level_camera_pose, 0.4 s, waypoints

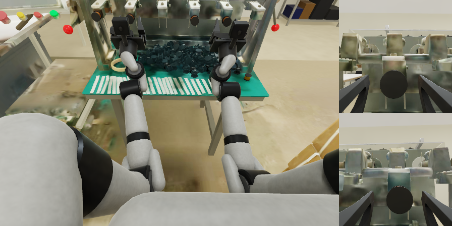R 194 193 614, 0 -57 82, 100 1 1, 60. L -130 190 618, 0 -56 83, 100 0 -1, 61. Base. Camera 420, 1 72 69, 100 -1 0
R548548403500443582600501501060 L468547404500444583600500499061 B500500500

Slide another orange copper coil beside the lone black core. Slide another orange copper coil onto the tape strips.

R549548403500443582600501500061 L468547404500443582600500499061
